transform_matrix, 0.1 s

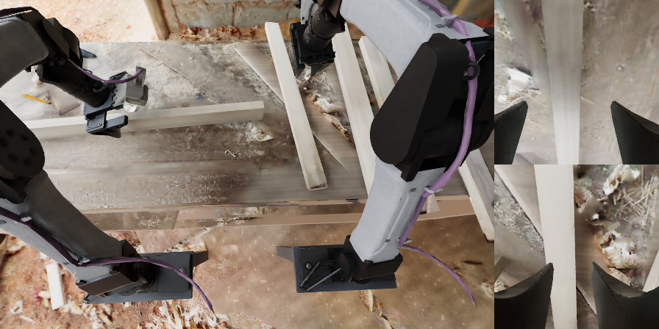R 475 -172 104, 36 2 -93, 13 -99 3, 38. L 376 320 49, 2 -30 -95, -100 -8 1, 87. Camera 59 5 566, 33 -3 -94, -4 -100 2
right matrix: 0.924 0.127 0.362 0.475 0.128 -0.992 0.023 -0.172 0.362 0.025 -0.932 0.104; gripper: 0.038
left matrix: 0.076 -0.997 0.017 0.376 -0.950 -0.077 -0.304 0.320 0.304 0.007 -0.953 0.049; gripper: 0.087

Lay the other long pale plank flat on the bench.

right matrix: 0.944 0.127 0.305 0.468 0.121 -0.992 0.040 -0.169 0.308 0.000 -0.951 0.077
left matrix: 0.075 -0.997 0.019 0.376 -0.950 -0.077 -0.303 0.320 0.304 0.005 -0.953 0.049
